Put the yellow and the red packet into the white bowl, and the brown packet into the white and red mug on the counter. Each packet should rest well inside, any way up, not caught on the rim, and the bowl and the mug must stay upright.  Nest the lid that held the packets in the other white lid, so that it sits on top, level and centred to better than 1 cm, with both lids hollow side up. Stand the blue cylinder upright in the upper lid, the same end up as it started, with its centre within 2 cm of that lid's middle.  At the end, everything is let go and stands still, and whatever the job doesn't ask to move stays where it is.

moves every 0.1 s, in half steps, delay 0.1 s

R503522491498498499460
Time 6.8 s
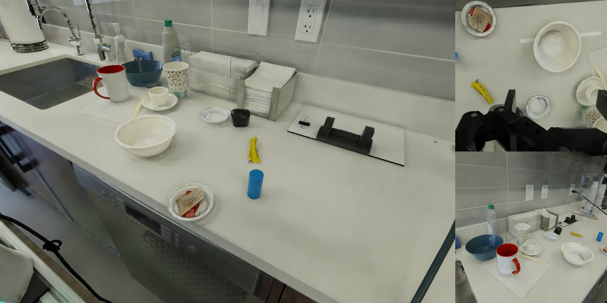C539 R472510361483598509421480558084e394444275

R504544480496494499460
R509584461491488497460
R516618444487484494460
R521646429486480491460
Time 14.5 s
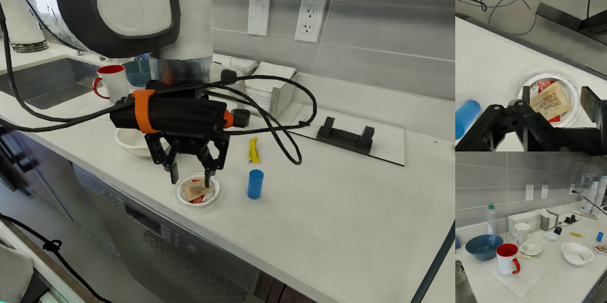C539 R482581330503599488400504505056e404443285

R522490541523424480500
R522494537520434483500
R519494532517444487500
R513496519512462489500
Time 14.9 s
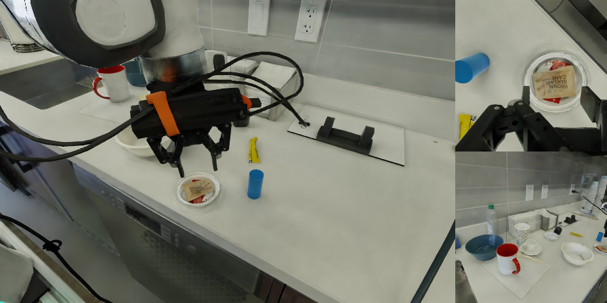C539 R485580335512599501404512474056e403443281

R509498511509476492500
R504500506506486494500
R505500504506490496500
R504498501504492495500
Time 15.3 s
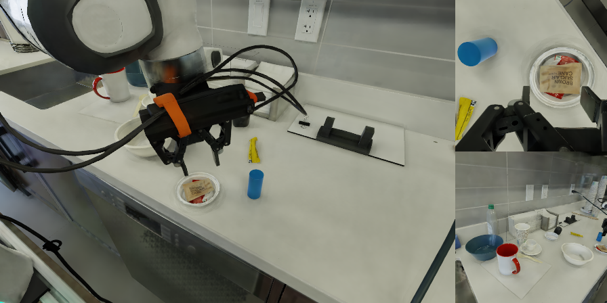C539 R485580337514599504407514467056e403443280

R506498502503492497500
R504498501503494497500
hold
hold
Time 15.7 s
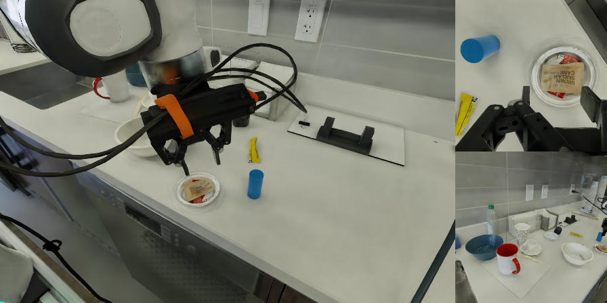C539 R486579337515599505408516465056e403443280

hold
hold
hold
hold
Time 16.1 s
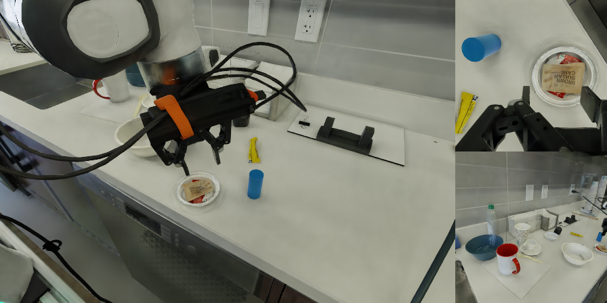C539 R486579337515599506408516464056e404443280

hold
R502522501
R506544502
R506566502
R506584500
R505578497
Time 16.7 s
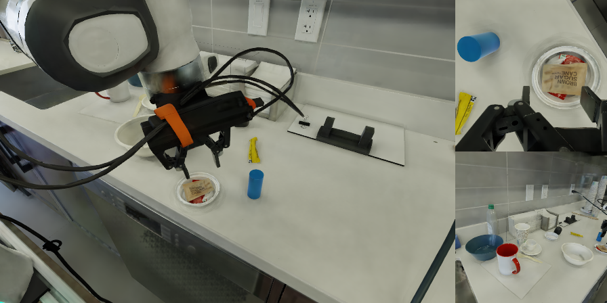C539 R485586337516598508408517464056e407443284

R503566497
R506552496
R504542495
R506530496
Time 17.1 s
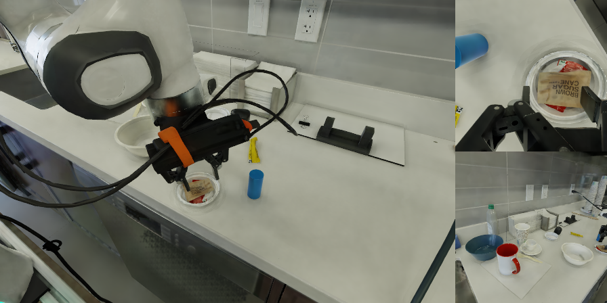C539 R485592337515599506408517464056e412444291

R505520497
R505514497
R505510497
R505510497
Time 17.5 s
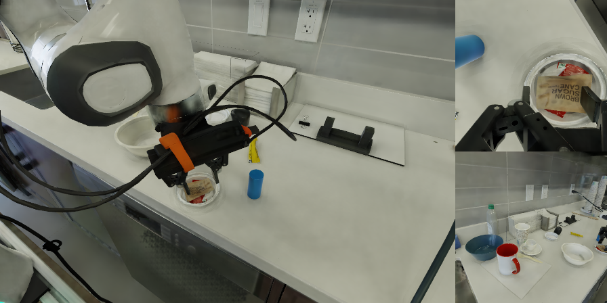C539 R485593337515599506408517464056e413444293

R505510497
R504510499
R504508499
R504504501
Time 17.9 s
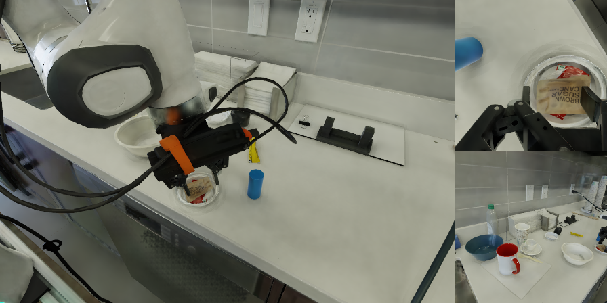C539 R485594337515599506408516464056e414444294

R506500502
R506498502
R504498501
hold
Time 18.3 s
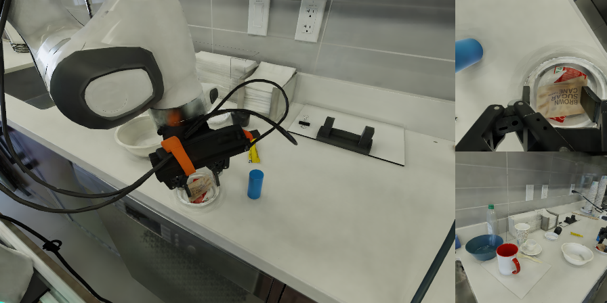C539 R486595337515599506408516464056e414444295

hold
hold
hold
R494496500500500500460
R489494496500500500460
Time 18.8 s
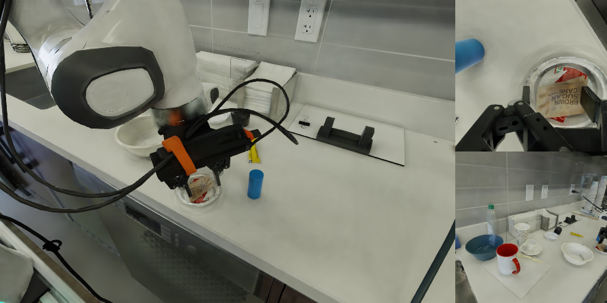C539 R486594337515599506408516464049e414444294

R483488494500500500460
R476484490499500502460
R471478484497502503465
R466474481497502503472
